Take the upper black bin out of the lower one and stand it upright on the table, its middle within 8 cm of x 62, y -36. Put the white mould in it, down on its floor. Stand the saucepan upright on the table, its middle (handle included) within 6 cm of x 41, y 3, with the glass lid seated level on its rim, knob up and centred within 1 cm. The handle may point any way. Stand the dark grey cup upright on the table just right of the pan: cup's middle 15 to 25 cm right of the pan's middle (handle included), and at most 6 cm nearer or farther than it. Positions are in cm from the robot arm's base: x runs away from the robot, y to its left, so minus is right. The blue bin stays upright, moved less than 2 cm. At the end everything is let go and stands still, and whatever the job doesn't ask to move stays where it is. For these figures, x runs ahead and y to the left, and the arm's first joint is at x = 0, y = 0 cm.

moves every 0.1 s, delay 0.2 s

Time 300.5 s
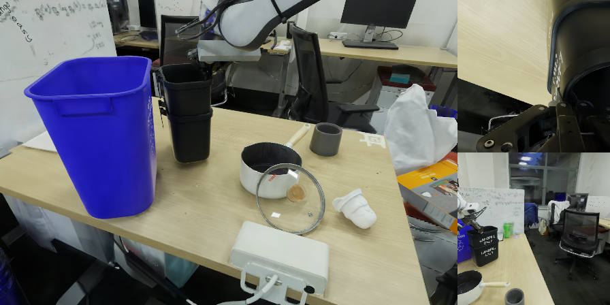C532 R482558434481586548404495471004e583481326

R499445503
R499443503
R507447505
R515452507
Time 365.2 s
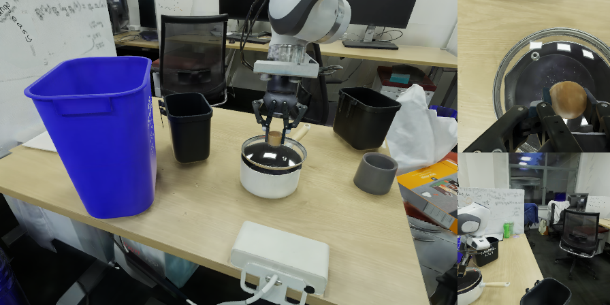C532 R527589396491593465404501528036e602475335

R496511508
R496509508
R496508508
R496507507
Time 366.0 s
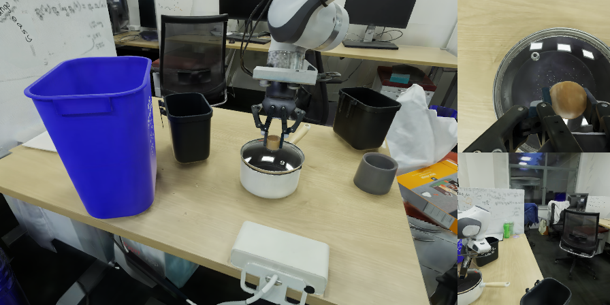C532 R527593398490594466404500529036e601476336

hold
hold
hold
R501500498
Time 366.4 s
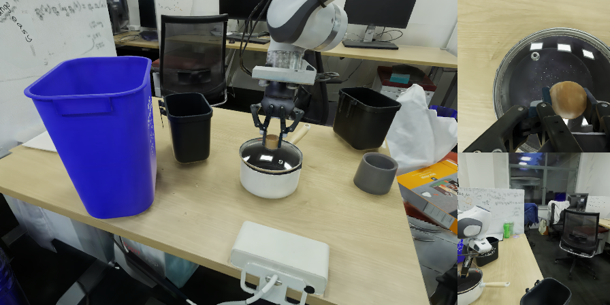C532 R526593399489594467404499529036e601477337

R502500498
R502500498
R502500499
R502500499
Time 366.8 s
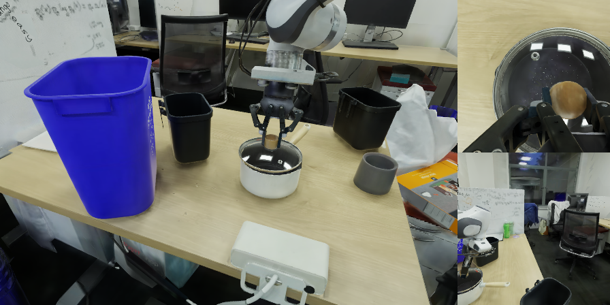C532 R526593399490594467404500528036e601477337

R501500498
R501499498
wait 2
R500499499499500500515
R500499499499501500515
R500499500500501500515
R499499500500501500508
R500490500
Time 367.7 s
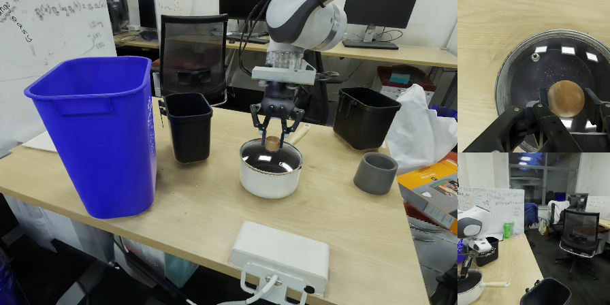C532 R526593398491594466404500528047e601477337

R500481499
R509475509501504500500
R517473519502508499500
R518479517501508500500
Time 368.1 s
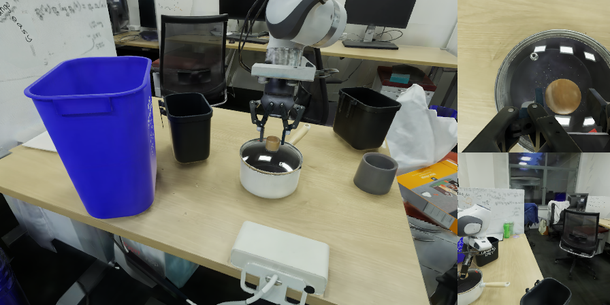C532 R526590399491594467404500528051e601477336

R523490522501510500500
R525500526501512500500
R527506530501514500500
R525512531502515500500
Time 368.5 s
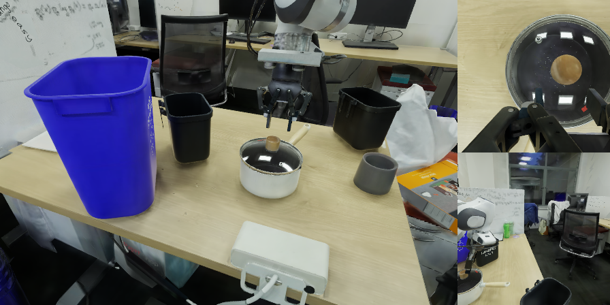C532 R531584406490595470406501535051e603474336

R519517530503515501500
R513520526503514501500
R508521521503512501500
R504518516502510502500
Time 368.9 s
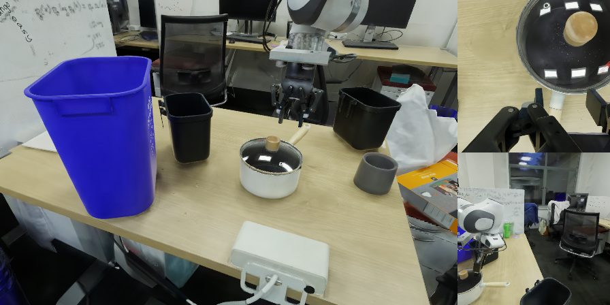C532 R541585414488596473412502547051e605475337

R500518512502508502500
R498517509502507502500
R498517507502506502500
R497517506502506502500
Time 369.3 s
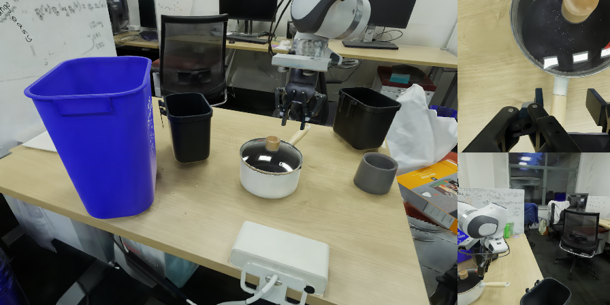C532 R543589418487596475416502554051e606476339

R498517505502506502500
R499517504502506502500
R499516503502506502500
R499513501502504502500
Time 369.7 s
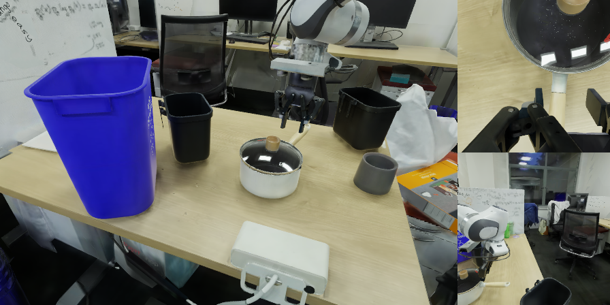C532 R543592420486596477418502557051e605478340

R499511500501503502500
R499508500501503502500
R498507500501503502500
R499507500501503502500
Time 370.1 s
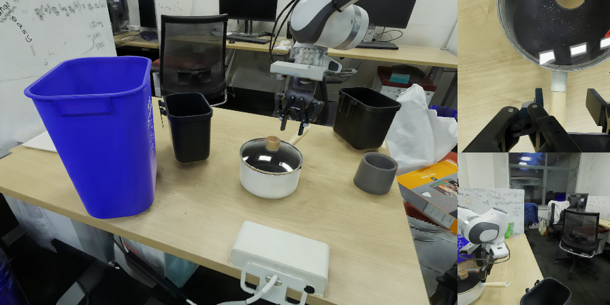C532 R543594420486596478419502558051e605478340

R499507500501502502500
R500507500
R500505499
R500502500
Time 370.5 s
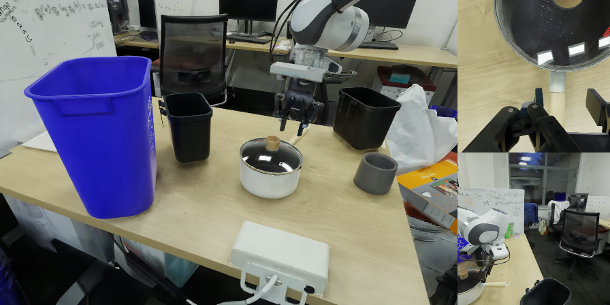C532 R543595420484596478420500560051e605478340

hold
hold
hold
R499508499500501500500
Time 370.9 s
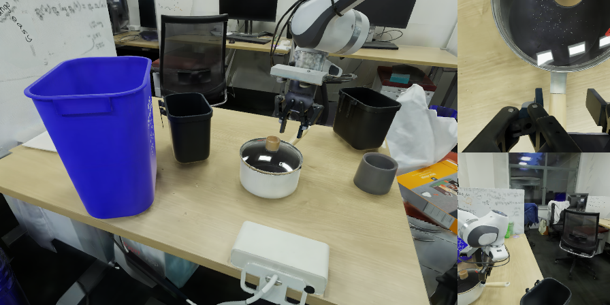C532 R543596420484596479420500560051e605479340

R498516497
R497526495
R496531495
R495531495
R494522497
R494517497
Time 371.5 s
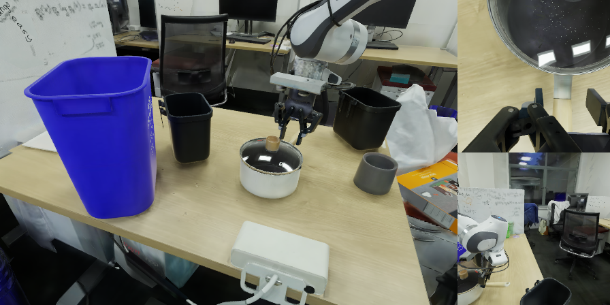C532 R543603419483596479421500561051e605480341

R494513497
R494511498
R495510497
R495510497
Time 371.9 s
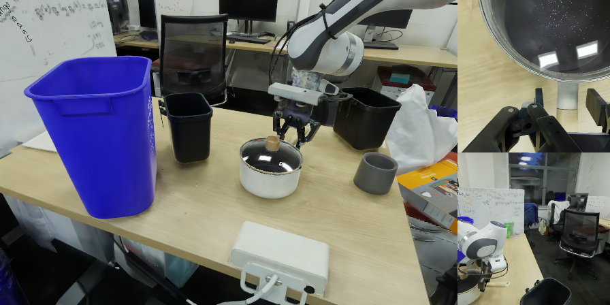C532 R543608418483596479421500562051e604483343

R494510496
R494511496
R494510496
R495507497
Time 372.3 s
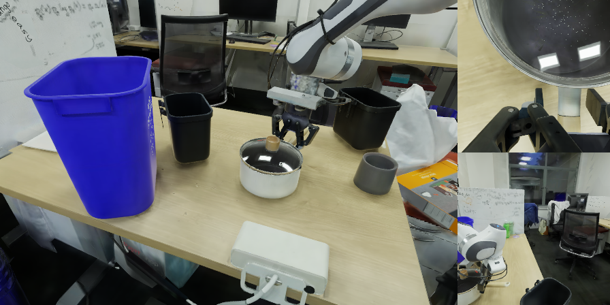C532 R542611417483596479421500562051e603484343

R496504498
R497502499
R497501499
R497501499
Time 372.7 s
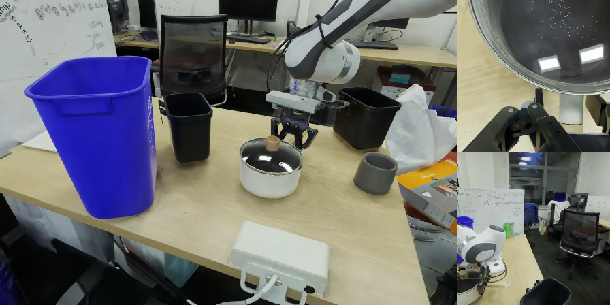C532 R541613417483596479421500562051e603485343

R497501499
hold
hold
hold
hold
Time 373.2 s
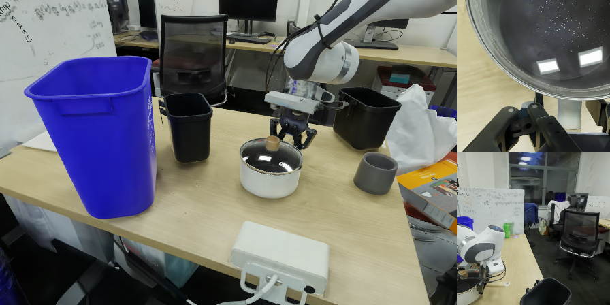C532 R540613416484596479421500561051e602485343

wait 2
R501500501500501500460
R501500501500501500460
R501500501500501500460
R501500501500501500463
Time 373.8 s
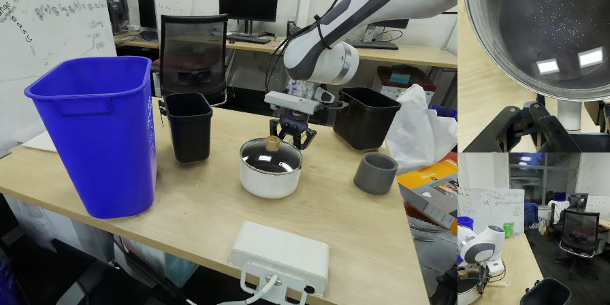C532 R540613416483596479421500561043e602485343

R500500501500501500473
R501500500500500500478
R501500500500500500478
R501500500500500500478
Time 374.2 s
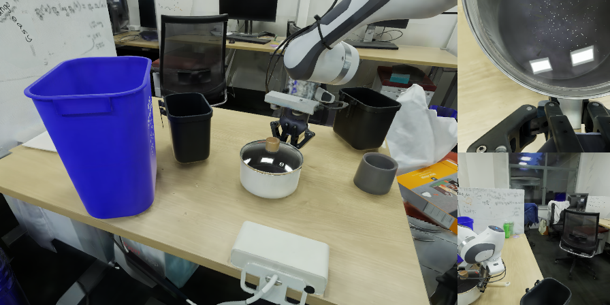C532 R540613417483596479421500562023e602485343

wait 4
R500489500
R500477500499500501490
R502458494498499502490
R504439488496498503490
R507437477496490502490
R510442467496481502490
R513457455497474501490
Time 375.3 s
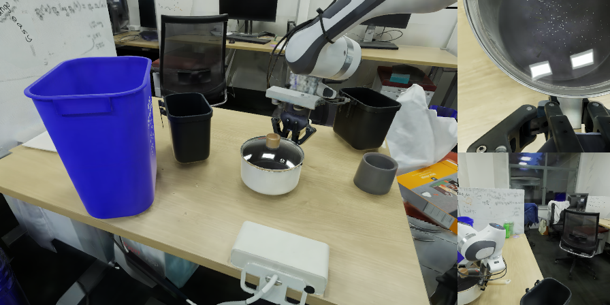C532 R541608417483596479421499561023e603483342

R516470448498471501490
R519479444498470500490
R521481443499469499490
R523481444499469499490
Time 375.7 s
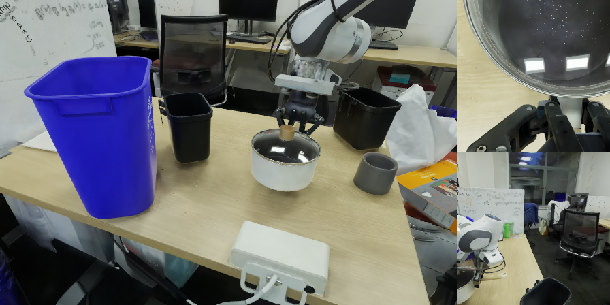C532 R543600409486596474410499543023e605475338

R523479445500469500490
R523478447501469500490
R524478448501469500490
R524478450502469500490
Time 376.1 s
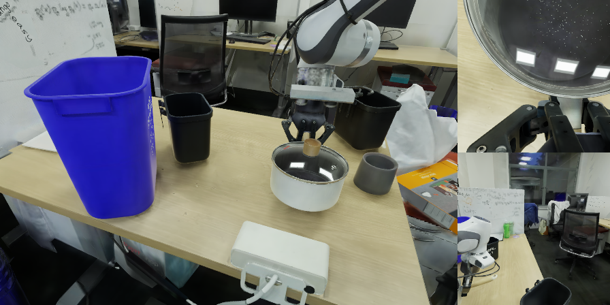C532 R548601395495595470401500515023e607469333

R523479450502469500490
R523480451502469500490
R523481452503469500490
R522484458503469500490
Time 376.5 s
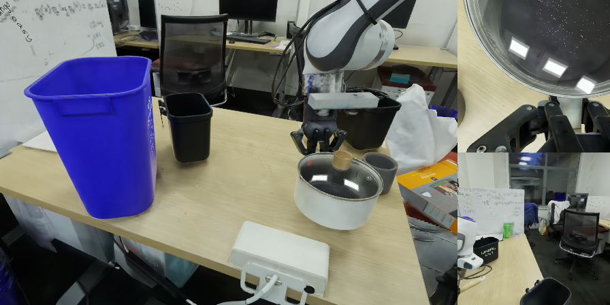C532 R553600382504595469401499486023e608463326

R520487463503470500490
R517499471503478500490
R514508479503486500490
R511511485502492500490
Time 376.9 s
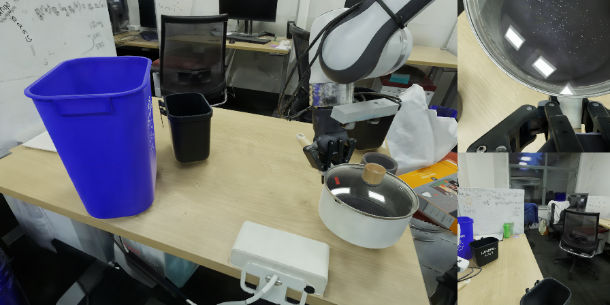C532 R557601370511595471409498460023e610459321

R507512492502494499490
R504510497502495499490
R501508501502496499490
R500506502502496499490
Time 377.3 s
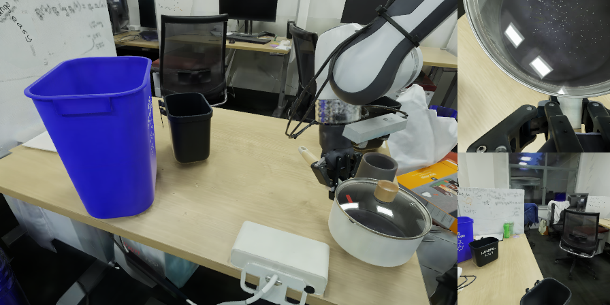C532 R560607365512595473411498454023e610459320

R500503503502497499490
R500499503502497499490
R500498503502497499490
R500498503502497499490
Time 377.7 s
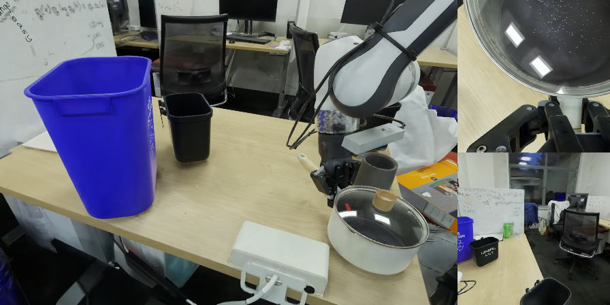C532 R560612364512595473412498453023e609461323

R500499503502497499490
R500499503502497498490
R500499503502497499490
R500499503502497499490
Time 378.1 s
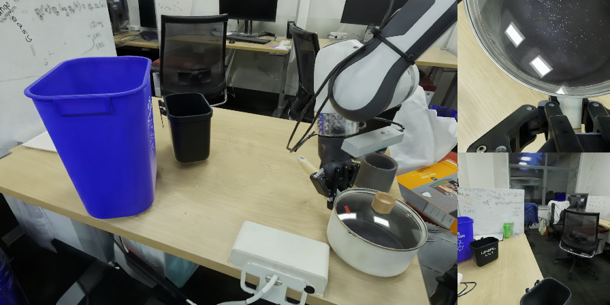C532 R560613364512596473412498453023e608461324

R500498503501497499490
R500498503501497499490
R500498503501497499490
R500498503
R500498503
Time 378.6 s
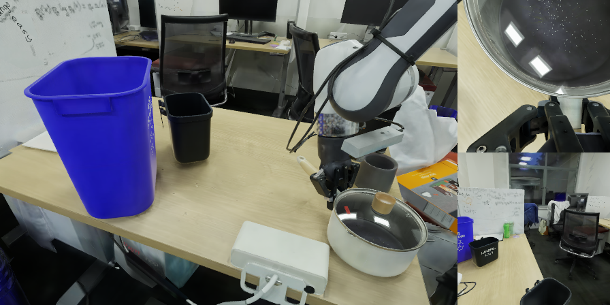C532 R560613364513596473412498452023e608461324

R499498503
R499498503
R499498503
R499498502
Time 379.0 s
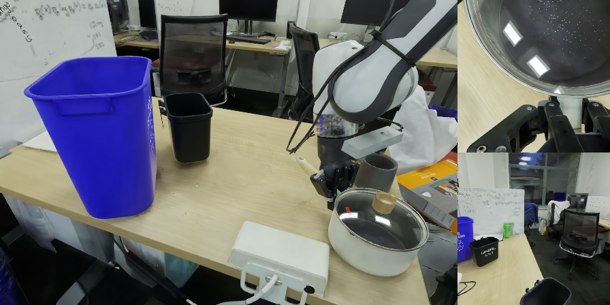C532 R560613364514596474413499451023e608461324

R499498501
hold
hold
hold
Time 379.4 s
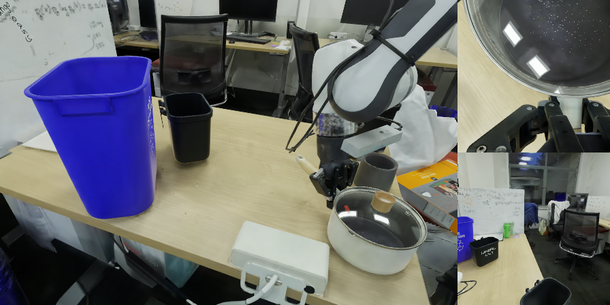C532 R560613365513596475413499451023e608462324

hold
R500499499500500499528
R501499499500500499528
R501498499500500499528
R502499498500501500518
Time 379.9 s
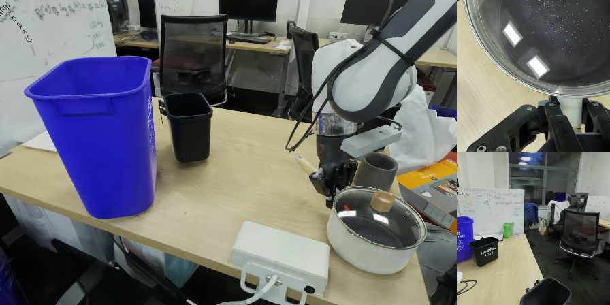C532 R560613365514596475413499450027e608462324

R501492500500501500509
R500484502
R498466506
R495452509
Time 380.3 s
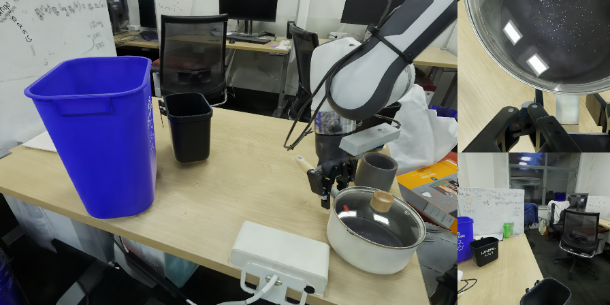C532 R559612366514596475413499450051e608461323

R493441511
R491437511
R492445507
R493455505
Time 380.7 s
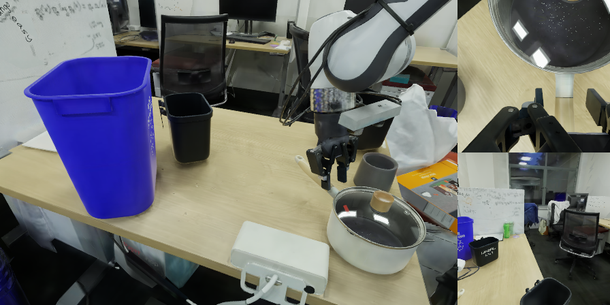C532 R558599370515596475413501450051e610458318

R495475500
R497490497
R498501495
R498504495
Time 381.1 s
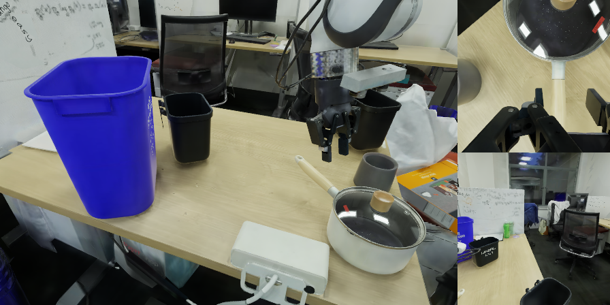C532 R557584373515596477413502450051e612454313

R498505495
R498505495
R498505496
R500505498
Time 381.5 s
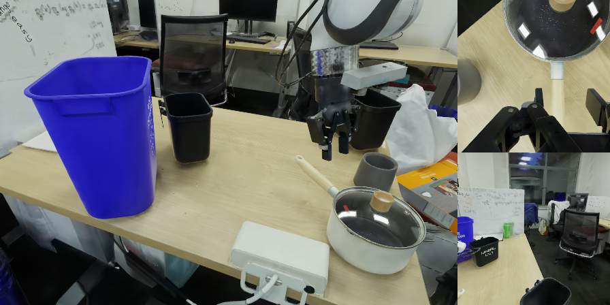C532 R556584373515596476413501450051e613453312

R501504499
R501503500
hold
hold
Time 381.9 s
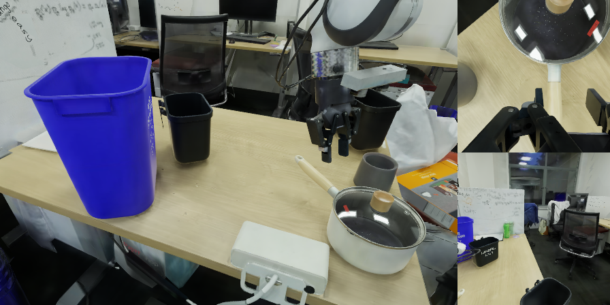C532 R556585372514596474413499451051e613454313

R498500501
R498500501
hold
hold
hold
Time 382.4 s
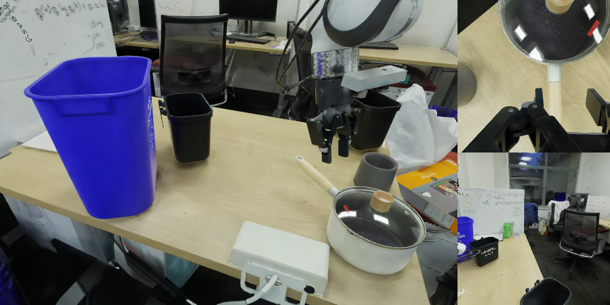C532 R556585372514596474413499451051e613454313

hold
hold
hold
hold
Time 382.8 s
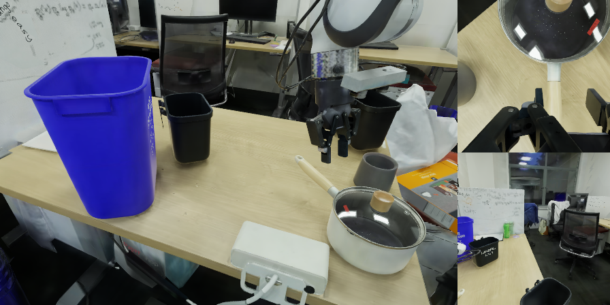C532 R556585372513596475413499451051e613454313

hold
hold
hold
hold
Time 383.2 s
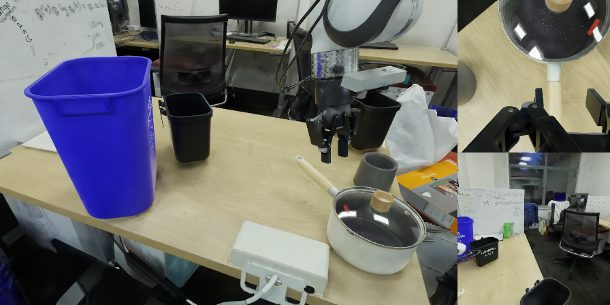C532 R556585372513596475413499451051e613454313

hold
hold
hold
hold
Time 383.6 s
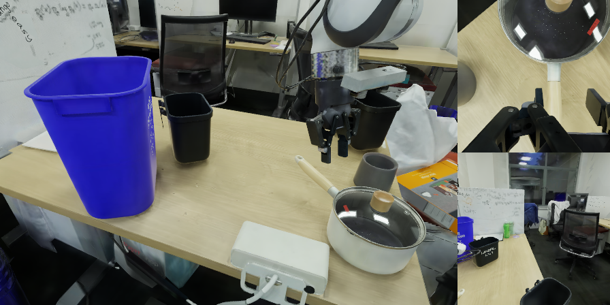C532 R556585372513596475413499451051e613454313

done
